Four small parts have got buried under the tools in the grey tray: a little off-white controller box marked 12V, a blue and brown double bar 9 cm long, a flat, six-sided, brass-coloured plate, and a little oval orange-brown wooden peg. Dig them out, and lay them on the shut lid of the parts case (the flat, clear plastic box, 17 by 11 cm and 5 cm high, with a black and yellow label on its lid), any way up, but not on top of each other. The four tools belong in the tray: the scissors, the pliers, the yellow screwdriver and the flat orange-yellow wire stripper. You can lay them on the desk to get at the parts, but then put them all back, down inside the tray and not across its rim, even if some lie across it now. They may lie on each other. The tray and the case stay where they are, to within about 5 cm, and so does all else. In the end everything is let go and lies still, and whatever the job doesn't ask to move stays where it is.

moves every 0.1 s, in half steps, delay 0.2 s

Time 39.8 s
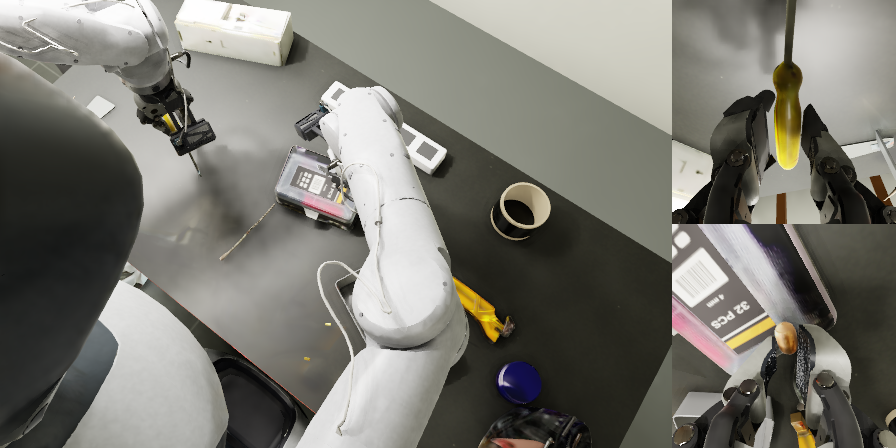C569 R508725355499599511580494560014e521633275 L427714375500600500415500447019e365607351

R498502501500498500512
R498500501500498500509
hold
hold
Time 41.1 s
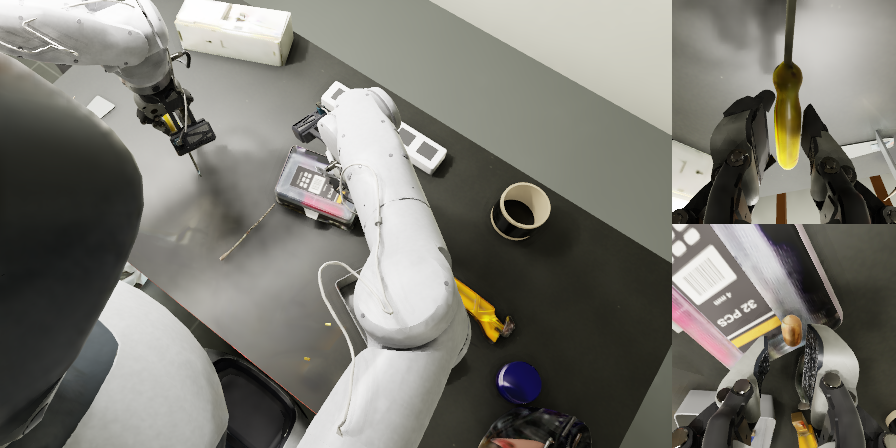C569 R507721354499599511579494561025e523631274 L427714375500600500415500447019e365607351

R514494457499468498500
R512496460498464497500
R515498458498466497505
R512498458498466497505e534494472
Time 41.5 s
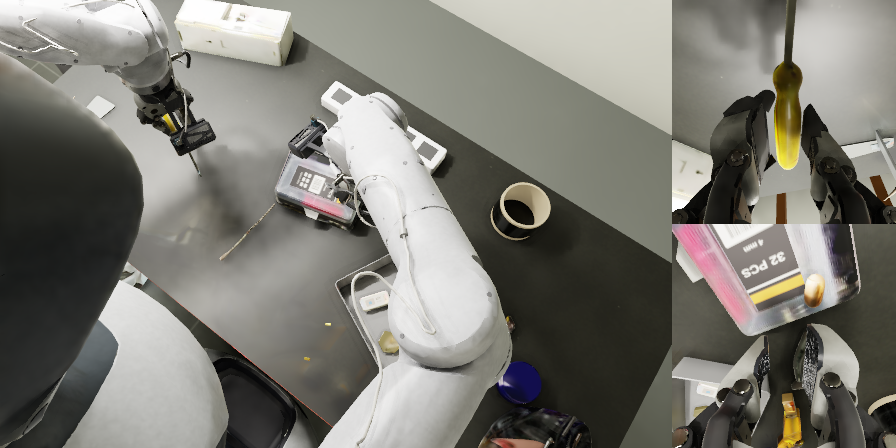C569 R509719345498600509564494577025e531626269 L427714375500600500415500447019e365607351

R515500451498466497505e538496467
R510502447497466499500
R511502446497464499500
R514502447498464497500
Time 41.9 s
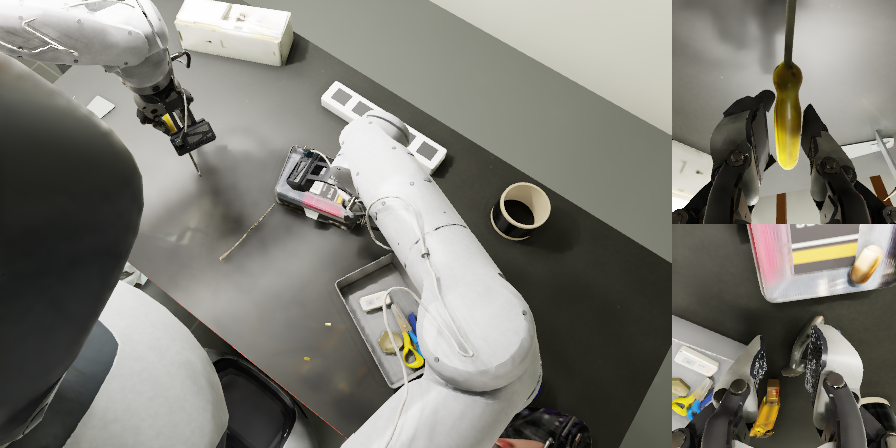C569 R510720335498600507541495591031e537624264 L427714375500600500415500447019e365607351

R513502448498466497500
R512502450496466498500
R511502456496466498505
R511502459499466498505
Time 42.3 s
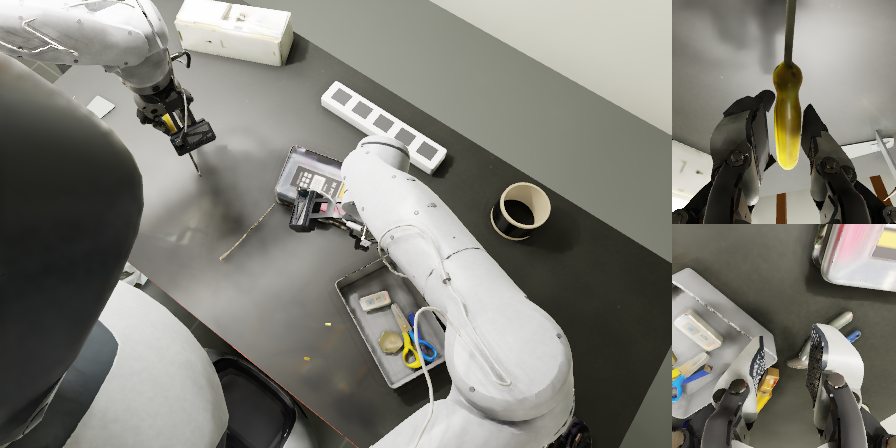C569 R513721324498600504514496599031e542622258 L427714375500600500415500447019e365607351

R508502463499464498505
R508502465496466498500
R506504459497468499500e510478483
R506506452497470499500e511472478
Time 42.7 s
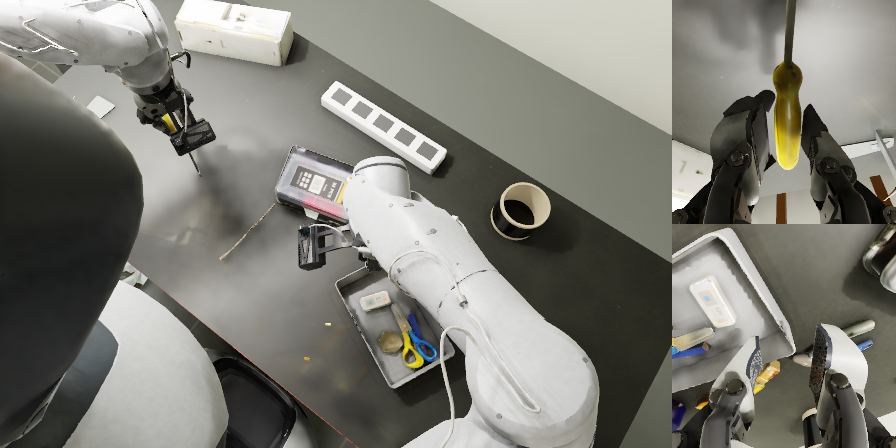C569 R515721316500600502487498599038e546621253 L427714375500600500415500447019e365607351

R515508451498480497500
R511510459500492500500
R508510465500496500500e502474489
R506508474e496464501
